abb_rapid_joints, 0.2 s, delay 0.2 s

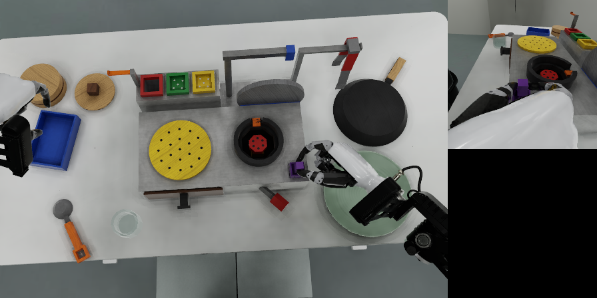R joints 13 -47 37 104 -71 -12 10, 349 -132 103, 5 95 -31, 100 -3 6, 13, tips -1 129 191, -1 165 211, -15 120 159, -37 126 154, -58 132 150. L joints -57 72 -38 -97 87 -37 5, 431 315 216, 4 -19 -98, 96 -26 8, 41, tips 5 99 200, 7 173 213, 18 115 159, 40 119 155, 62 123 151. Camera 150 -4 866, 30 1 -95, -5 -100 -3
T_ROB_R: MoveAbsJ [12.6,-47.4,37.0,103.5,-70.8,-11.5,9.6], vmax, fine, tool0;
T_ROB_R: g_MoveTo 12.9;
T_ROB_R: Set_thumb [-0.7,129.3,190.9];
T_ROB_R: Set_index [-0.8,164.9,210.7];
T_ROB_R: Set_middle [-15.4,120.4,159.3];
T_ROB_R: Set_ring [-37.0,126.1,154.3];
T_ROB_R: Set_little [-58.4,132.2,150.3];
T_ROB_L: MoveAbsJ [-57.1,72.0,-38.0,-96.7,87.2,-36.9,4.6], vmax, fine, tool0;
T_ROB_L: g_MoveTo 41.3;
T_ROB_L: Set_thumb [5.1,98.9,199.7];
T_ROB_L: Set_index [6.6,173.3,212.6];
T_ROB_L: Set_middle [18.3,114.7,159.2];
T_ROB_L: Set_ring [40.5,119.3,155.2];
T_ROB_L: Set_little [62.3,123.1,151.0];

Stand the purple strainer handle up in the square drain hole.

T_ROB_R: MoveAbsJ [12.3,-45.1,35.8,99.9,-72.2,-11.9,11.6], vmax, fine, tool0;
T_ROB_R: g_MoveTo 0.0;
T_ROB_R: Set_index [-0.8,164.8,210.7];
T_ROB_L: g_MoveTo 47.5;
T_ROB_L: Set_thumb [5.1,99.0,199.7];
T_ROB_L: Set_index [6.6,173.0,212.6];
